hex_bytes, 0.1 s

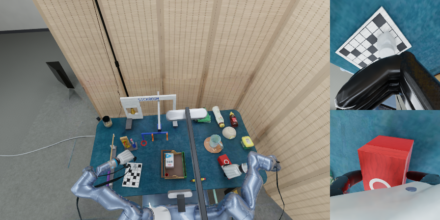R 436 1170 351, 28 92 29, -87 37 -31, 64, tips -9 84 129, -23 135 147, -25 79 89, -39 79 74, -58 82 68. L -286 1139 395, 24 94 -23, 70 0 72, 53, tips 5 87 130, 23 132 146, 24 77 86, 39 75 74, 56 75 66. Camera 1249, -2 79 62, 100 3 0

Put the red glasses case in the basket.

7B98707BF8078168228D88008008008008008008008008008008008008008008008008008008008008007DD800800800800800800800800800800800800800800800
